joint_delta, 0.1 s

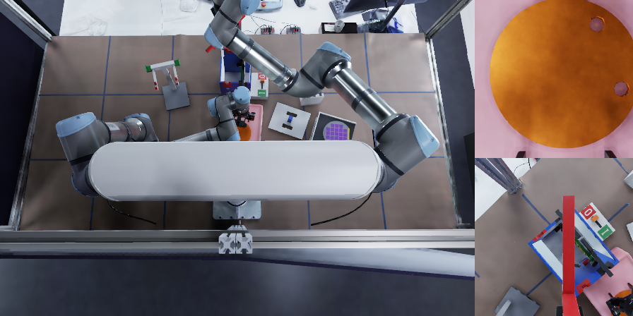R joints 58 3 61 -126 126 84, 648 33 535, -1 0 -100, -68 -73 1, 14. L joints -26 -145 -86 -82 -108 123, 402 -32 114, 0 0 -100, 24 97 0, 74. Camera -141 -15 1607, 21 1 -98, -1 -100 -1

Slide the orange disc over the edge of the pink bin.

R500500500500500500486 L503502506495502498501
